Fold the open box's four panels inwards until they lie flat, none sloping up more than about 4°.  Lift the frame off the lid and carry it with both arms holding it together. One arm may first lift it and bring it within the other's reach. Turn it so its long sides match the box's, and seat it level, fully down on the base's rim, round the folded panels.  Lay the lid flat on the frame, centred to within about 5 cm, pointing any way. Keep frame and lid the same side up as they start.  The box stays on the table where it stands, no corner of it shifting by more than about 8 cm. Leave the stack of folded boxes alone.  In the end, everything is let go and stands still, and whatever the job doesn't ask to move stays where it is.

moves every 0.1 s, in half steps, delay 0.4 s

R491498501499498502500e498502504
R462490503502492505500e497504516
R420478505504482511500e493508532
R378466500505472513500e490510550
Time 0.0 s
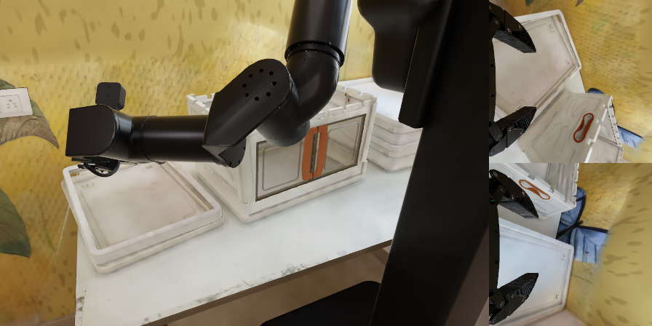C529 R621570559449559563578500563106e665558448 L433604440505558581600499494105e509544365

R347452491508464517500e487512566
R323442476507458518500e482510577
R311434458507452518500e479506589
R304428435508446517500e477500599
R310430410510442513500e477492603
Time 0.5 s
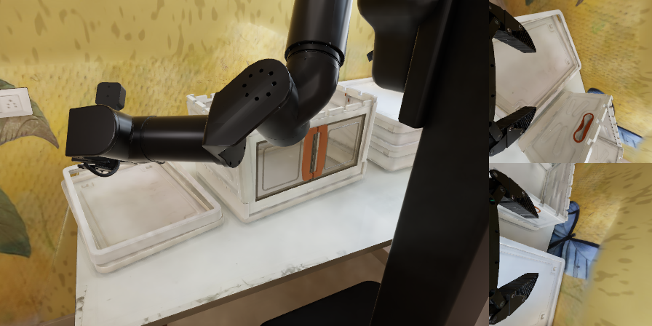C529 R603565559437553556568504573106e663559455 L433604440505558581600499494105e509544365

R323438385509438508500e476484607
R346454367508438501500e475476609
R371472354509438495500e477466610
R404494348507440490500e481456605
R436518351507444483500e484450598
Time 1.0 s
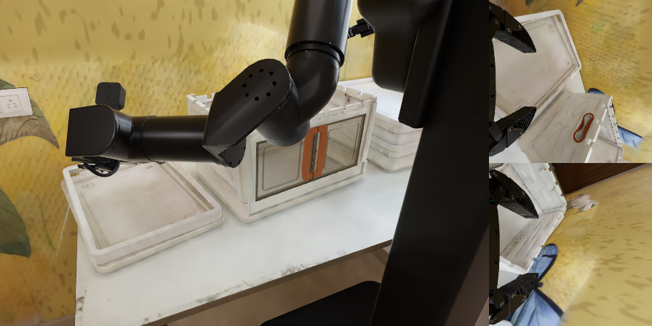C529 R556550543411540524528506596106e658559477 L433604440505558581600499494105e509544365

R467540364508450477500e487444592
R495558378506456472500e490438585
R520570402504462469500e496436575
R539576425505468467500e498436565
R552576444503474467500e502436555
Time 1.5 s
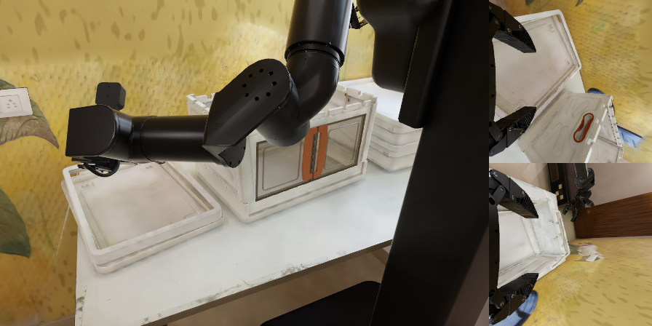C529 R530549502416548476473502596106e653548503 L433604440505558581600499494105e509544365

R558570462503480468500e504440547
R560564478504486471500e508446538
R555554489502492475500e507452529
R548542494502494479500e508462523
R537530501502496486500e506472516
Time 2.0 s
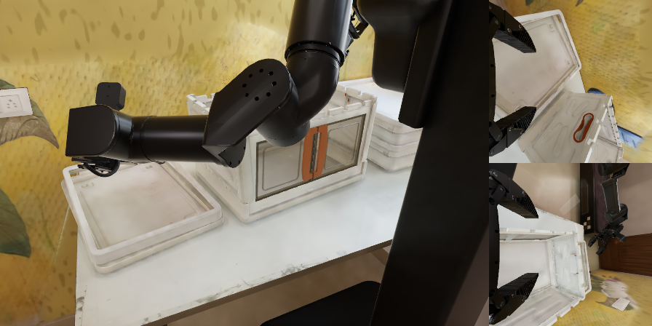C529 R540566483441568457450512586106e653534519 L433604440505558581600499494105e509544365

R523518501502498490500e505482509
R510508502e502492505
R503502503
hold
hold
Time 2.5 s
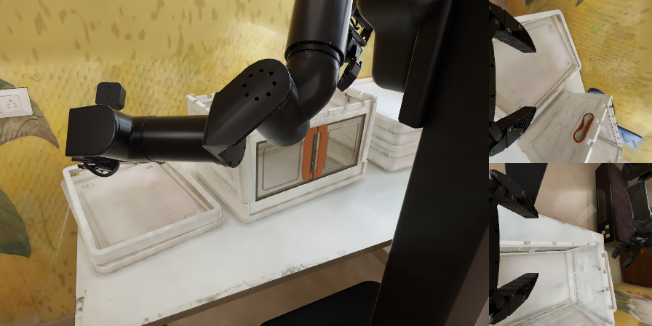C529 R550575481455577455448519584106e654526524 L433604440505558581600499494105e509544365

hold
R502524494500500500478 L500500500500500500479
R506548492500500500478 L500500500500500500479
R513580484496500498481 L500500500500500500482
R513596484497500497491 L500500500500500500491
R494586519503498493500
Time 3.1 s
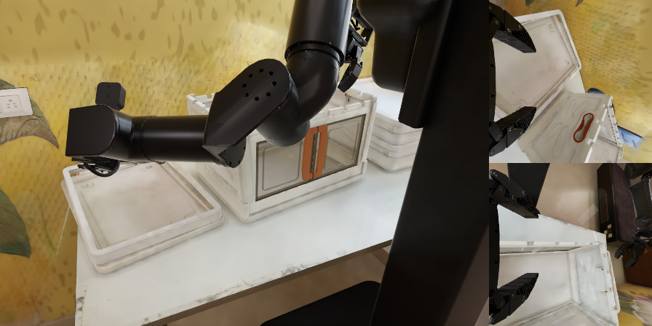C529 R550576481455578456449518584105e654525524 L433604440505558581600499494104e509544365

R469562556509498489500
R447548584513498490500
R445550587514498488500
R450560587514498488500
R449564585515498489500
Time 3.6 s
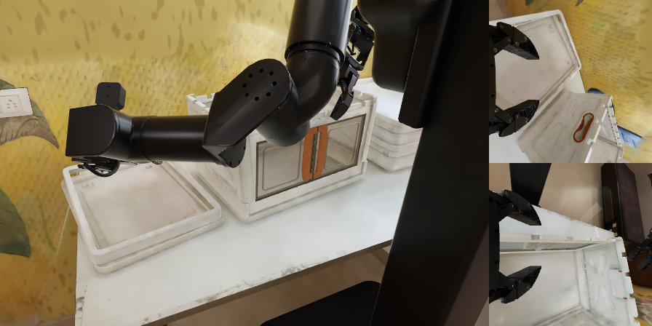C529 R549595485458580457448518584084e652529522 L433604440505558581600499494084e509544365

R455576579516498487500
R459582570514498487500
R466586559514498488500
R470586550514498488500
R479586539511498489500
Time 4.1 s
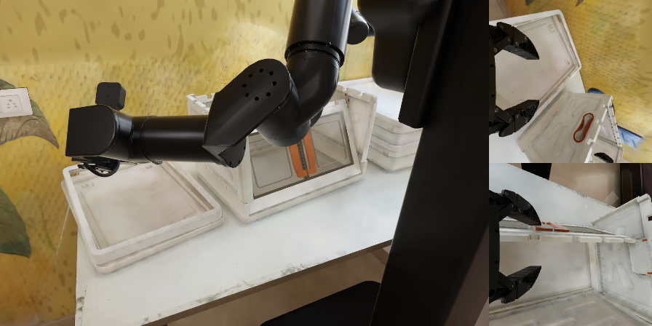C529 R536610507467589467448512585084e634528525 L433604440505558581600499494084e509544365

R483582530508500491500
R490576519505500493500
R493570512
R491530516
R487492520497500501500
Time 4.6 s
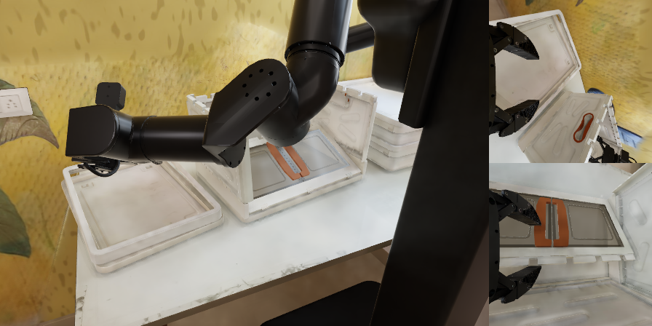C529 R528631520475594477448507585084e617530522 L433604440505558581600499494084e509544365

R484424517495496511500
R487378510494494519500
R490356509493494521500
R491356505493494521500
R491354507493494521500
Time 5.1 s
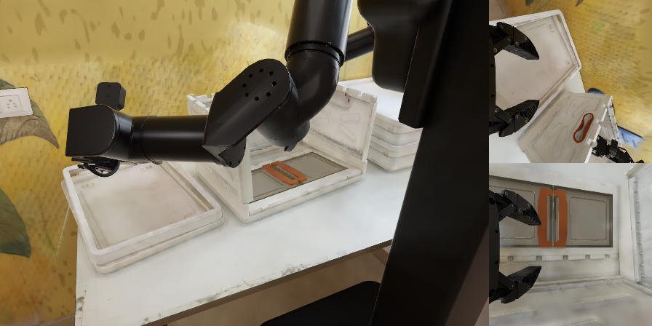C529 R526636523476594476447508584084e612532519 L433604440505558581600499494084e509544365

R491356507493494521500
R486356512495494522500
R484360517497496523500
R456394553510506522500 L503488503495504496500
R429428585524514519500 L506476507489510491500
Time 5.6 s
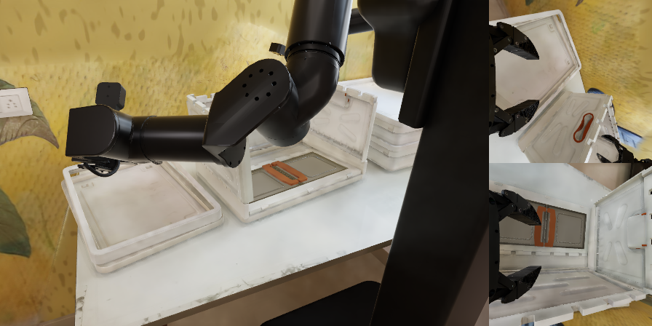C529 R525603524462587468441504581084e626521529 L433604440505558581600499494084e509544365

R430494581525514513500 L506458511481516488500
R443542567518512508500 L508452512476518485500
R477588529508508501500 L509446515474520485500
R499604497 L511446515475522483500
R529582454499500493500 L515444522475520483500
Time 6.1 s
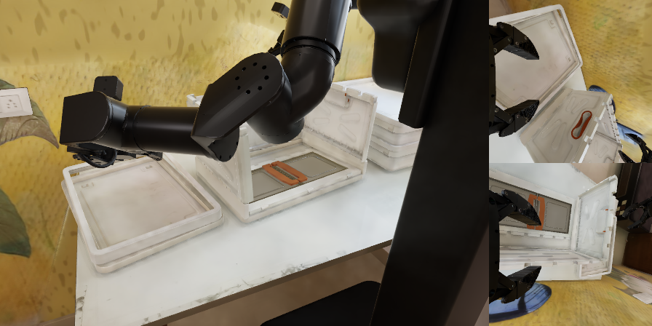C529 R515578536447581477445487582084e630514532 L433601441512562578599494490084e505542364

R548556423499502491500 L518444525473518482500
R554542405499500491500 L529442545472508484500
R557554403499500491500 L537442561471496486500
R555566406500500489500 L546456576479484493500
R555572408498500488500 L544472580487472501500
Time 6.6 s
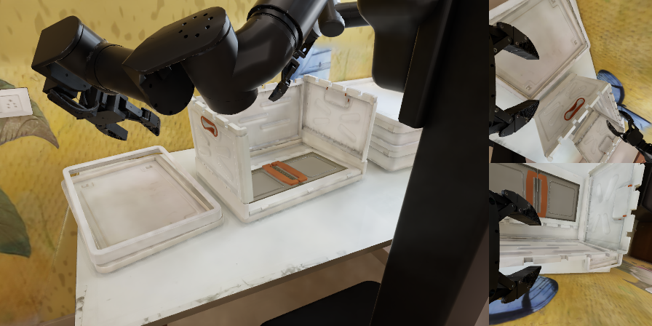C529 R514596536446583486449481584084e627521529 L437586445536575556593472477084e487529366

R549580416498500490500 L546486576492468503500
R545586426499500491500 L545490574497468507500
R542590437500500489500 L545494574499466508500
R533586444500500489500 L544490575499468508500
R524580460501500492500 L537490570495460511500
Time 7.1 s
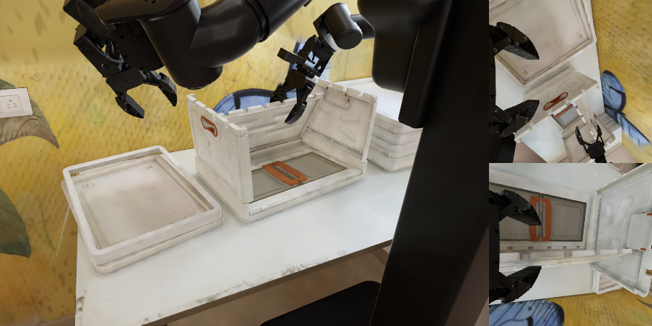C529 R526611515453587487449485585084e633529525 L446578462531582548593464501084e477525374

R520578467 L545488578494454513500e483494525
R515566476 L554484586493446512500e481482514
R514558478 L560480593493440512500e478478510
R512530477 L557480581490438509500e480478511
R515508476 L553486564487438505500e481484514
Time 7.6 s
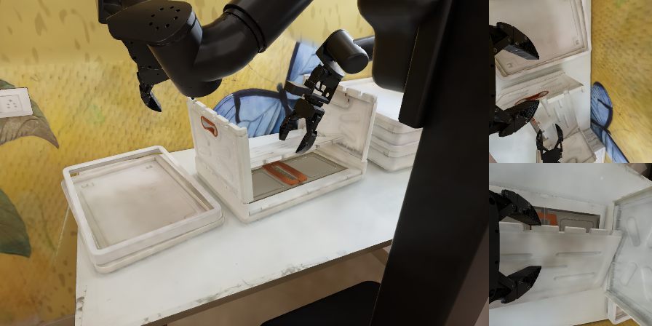C529 R533632503459590488448487584084e633537519 L453580475515584553593470520084e476529380

R506496485 L543496531483452499500e486488512
R505500493 L533504505485468496500
L519506497493488497500
L504502500
hold
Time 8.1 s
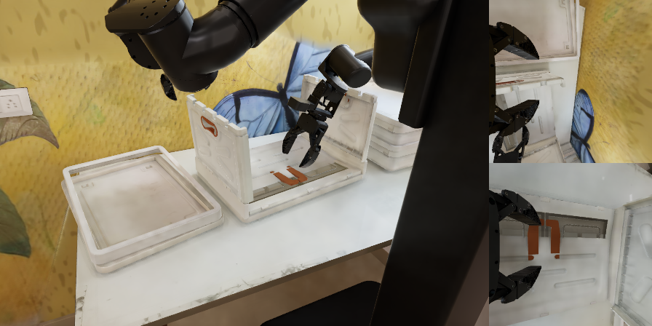C529 R536638499459590488448487584084e634541516 L459577490496583555588477542084e474527381

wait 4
R504472511493510501500
R510444522487522505500
R511404541481534514500 L506524502
R516384544477540518500 L509546504
R518370554475546518500 L518574508
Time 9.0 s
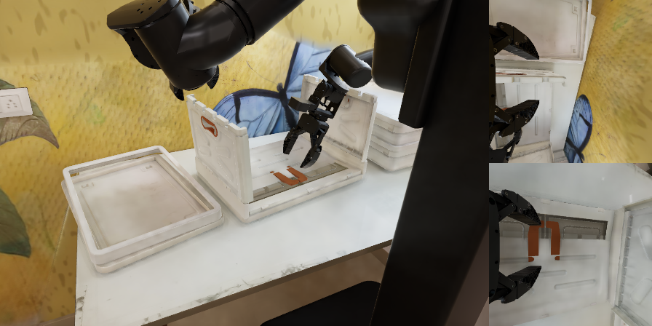C529 R537637498459590487450490586084e638540516 L462577490492586551583478551084e474528382

R518368554472546519500 L520590513
R518366555474546519500 L551576528493500501500
R522370560477548518500 L575550543487502505500e501534555
R522370560475548518500 L590534558487504510500e503540575
R524376565476548516500 L594536560486504512500
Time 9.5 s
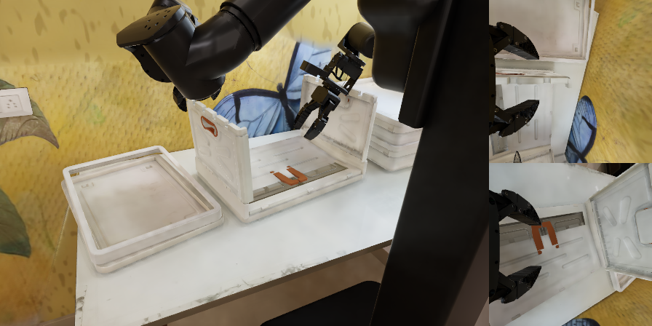C529 R542609507443581485483507598084e655537516 L465591492491586551583479551084e477533385

R527398579480550511500 L599546560485504509500
R532418588480552507500 L590556558485504511500
R537446603483552499500 L578570551485502511500
R542468616485554494500 L572578546483502510500
R543486618485554489500 L555580534483500510500
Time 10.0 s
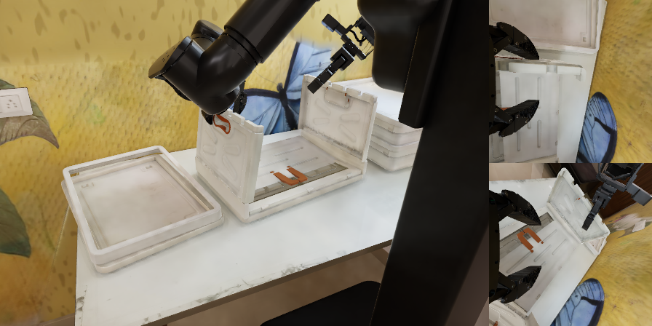C529 R548582519430571493519528594084e669533512 L482602501484590540585491553084e482544398

R543496623486552487500 L544576530485500509500
R537514618487550486500 L525570517491500507500e526510541
R531528611487550486500 L519566512
R505564554491528492500 L511516509
R484590513496510498500 L513468510
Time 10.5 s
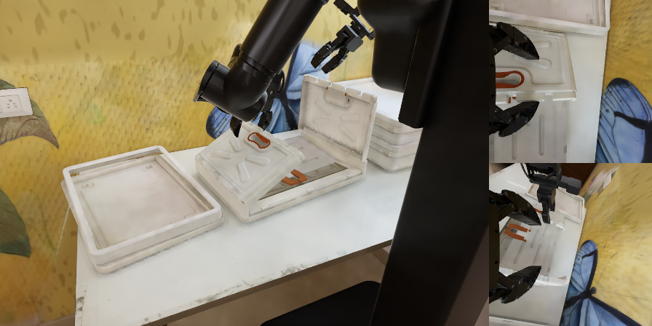C529 R559573547437576516564539567084e673530512 L501622513475593526585508552084e494555418

R468606478 L482438481501486498500
R462604471497500497500 L454434445502470496500
R438576456501498487500 L428470404502454496500
R417552445504498480500 L431500388503448493500
R400542440507496479500 L430516374499446491500
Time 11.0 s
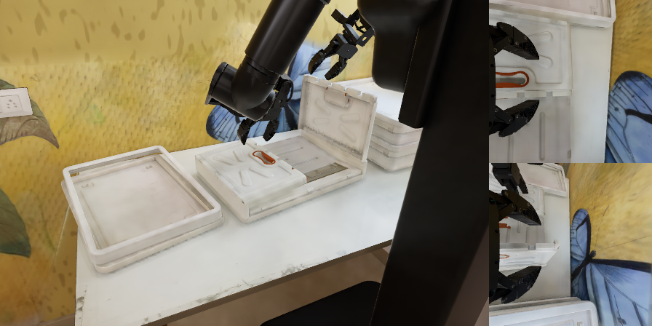C529 R561586561447581525579537549084e667533513 L504625514474594524584510553084e498557421

R403552441505496478500 L429514376499446491500
R413566445506496476500 L426514377501444492500
R422574454506498476500 L426514377501444492500e501466400
R437580460506498476500 L429514376499444491500e500460409
R450582470506498476500 L426512377499446493500
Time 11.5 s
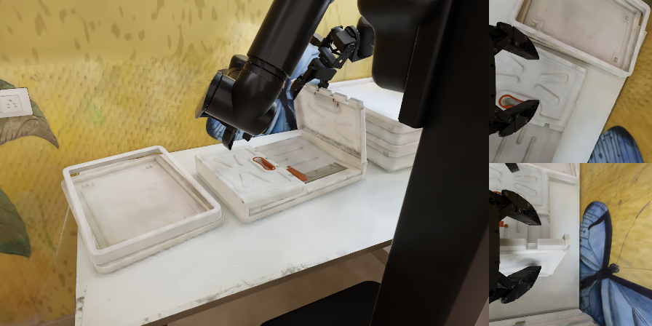C529 R542605548461588527584521551084e646544510 L487621488472595513552503585084e497555397

R465578481503500482500 L428512378501446492500
R475570487502500490500 L426512377501444492500
R478534491 L429512376499444491500
R473500486e473488506 L427514375499444491500e513466449
R468442484502490501500e492476525 L427512380501444494500e505466457
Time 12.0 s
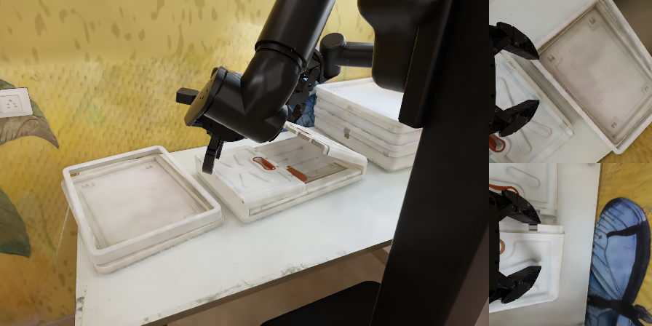C529 R528625539479593531585502553084e623548507 L469624459476597502506499600084e500547375

R471400481504478502500 L427510382498446495500
R457406473505462504500 L443508404500458496500
R447434462504450506500 L456508425500466496500
R445452455503446503500 L476504459500482496500e488480488
R445452455503446503500e465444537 L489500485501494498500e478478491
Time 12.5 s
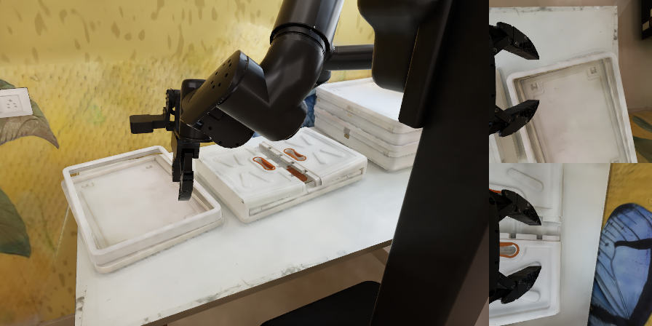C529 R523621534479593530581500558084e615545509 L452627430485599494458499591084e504541364

R456460466506456502500e469446532 L497500497
R468468478506466501500
R481482488504482502500
R491492501 Le488490497
Le488490497
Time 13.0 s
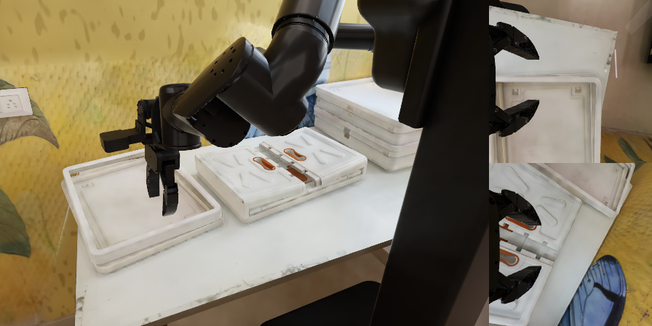C529 R511608523465592518549501587084e611536515 L447628420488599493445500584084e504537361

hold
hold
hold
hold
L498518499500500500472
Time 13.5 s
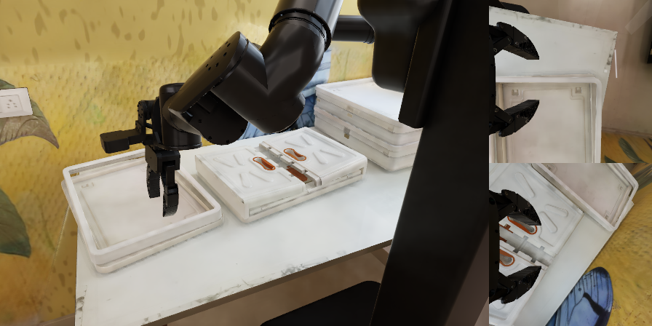C529 R508606521463591517542501591084e609532518 L447628420488599493445500584084e503536360

L496536498500500500472
L494558498498500499478
L494570499498500499491
L496566498
L498554499
L497536501
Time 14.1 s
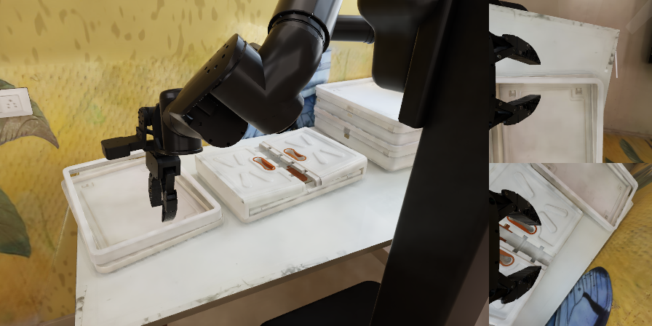C529 R508606521463591517542500591084e609532518 L446634420488599493446500584059e502538362

L499524502
L499512502
L502504501
hold
hold
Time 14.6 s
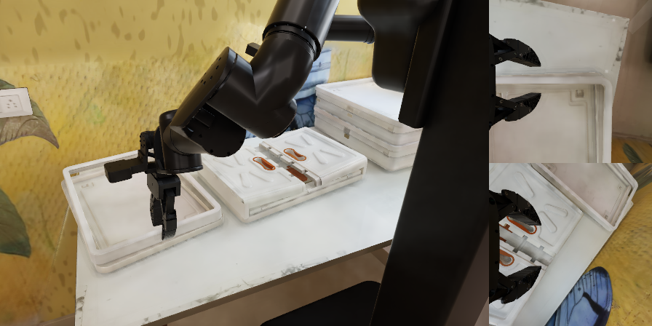C529 R508606522463591517542500591084e609532518 L445646420488599492446501584057e501541366

L499500502502500501460
L499502502502500501460
L500502500500500500460
L501500498498500499470
L501500498498500499481
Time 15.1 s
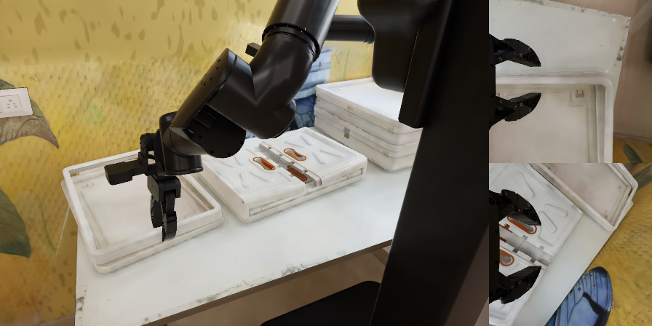C529 R508606522463591517542500591084e609532518 L445646420488599492446500584049e501542367

L500502500500500500483
L500502500500500500483
L500500500500500500483
L500478500
L500456500
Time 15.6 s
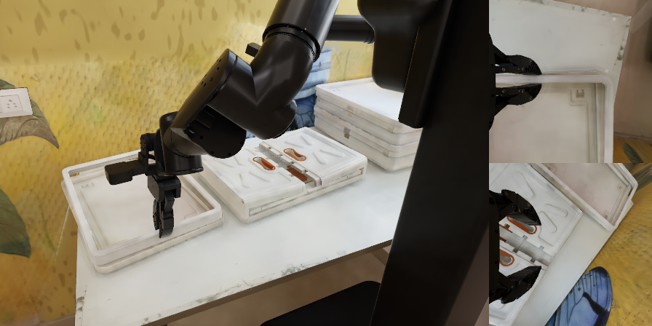C529 R508606522463591517542500591084e609532518 L445646420488599492446500584018e501541366

L497426501
L496406500
L494406493501510503490
L497412486501518503490
L502448475499524502490
L503478473499528502490e486440468
L506496472498530499490e481444474
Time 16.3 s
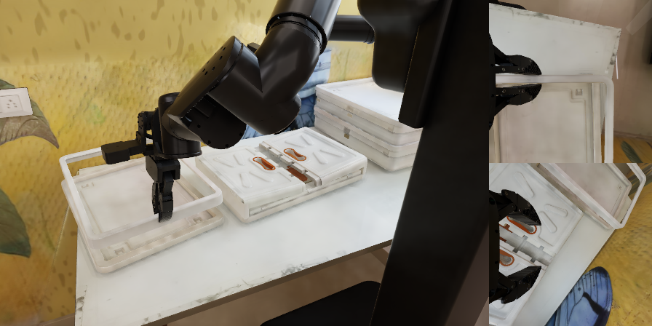C529 R508606522463591517542500591084e609532518 L446629420489599493448500585018e501535360

L504496476497532501490
L502500479500530500490
L500500480500530500490
L498498484497530501490
L498498488497530501490
